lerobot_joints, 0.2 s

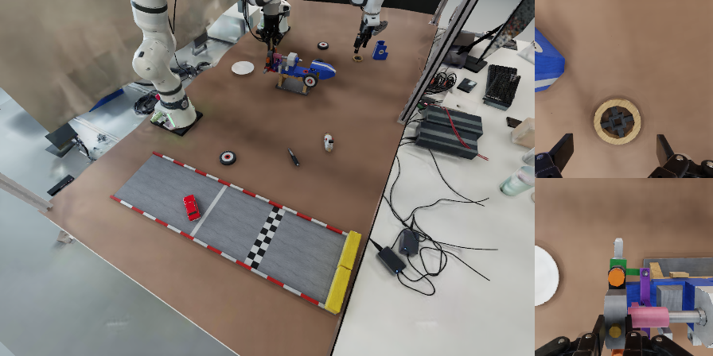R joints 23 16 44 -119 -14 130 -20, 233 -1 187, 0 0 -100, 100 10 0, 24. L joints -9 31 1 -112 1 143 7, 612 447 58, 0 1 -100, -26 -96 -1, 87. Camera 846 -1128 869, -28 48 -83, 87 49 -2
{"right_j1.pos": 22.7, "right_j2.pos": 15.9, "right_j3.pos": 44.3, "right_j4.pos": -119.3, "right_j5.pos": -14.4, "right_j6.pos": 130.0, "right_j7.pos": -19.7, "right_grip.pos": 28, "left_j1.pos": -9.0, "left_j2.pos": 31.0, "left_j3.pos": 0.6, "left_j4.pos": -112.3, "left_j5.pos": 1.4, "left_j6.pos": 143.2, "left_j7.pos": 6.6, "left_grip.pos": 99}

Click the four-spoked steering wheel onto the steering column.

{"right_j1.pos": 22.7, "right_j2.pos": 15.9, "right_j3.pos": 44.3, "right_j4.pos": -119.3, "right_j5.pos": -14.4, "right_j6.pos": 130.0, "right_j7.pos": -19.7, "right_grip.pos": 0, "left_j1.pos": -9.1, "left_j2.pos": 33.9, "left_j3.pos": 0.6, "left_j4.pos": -110.5, "left_j5.pos": 1.5, "left_j6.pos": 143.5, "left_j7.pos": 6.5, "left_grip.pos": 99}
